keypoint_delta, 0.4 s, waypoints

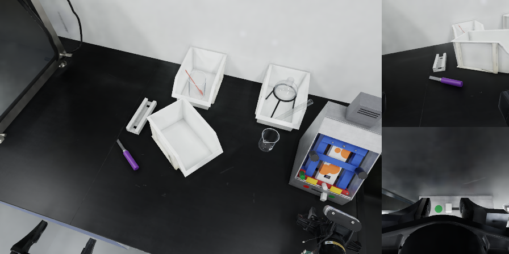R 384 753 173, 34 61 72, -90 0 43, 41. L -281 623 102, 32 6 94, 93 19 -33, 98. Camera 790, 0 84 54, 100 -1 0

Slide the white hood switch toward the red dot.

R500483504499490510506490505
